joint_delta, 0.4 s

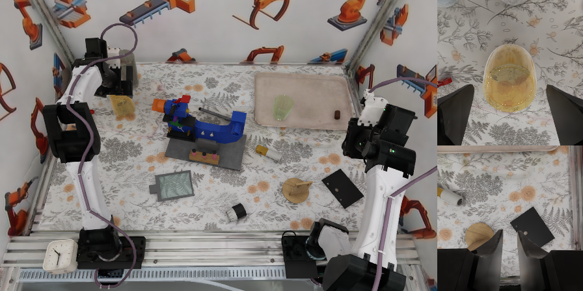R joints -23 54 60 -52 -13 -13, 238 -374 233, 71 -6 -71, -9 -100 0, 17. L joints 4 127 109 -42 2 6, 525 347 95, 52 0 -86, 0 -100 1, 90. Camera -172 7 954, 49 -2 -87, -1 -100 2

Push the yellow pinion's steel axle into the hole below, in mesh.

R500500500500500500499 L512456500448502507465
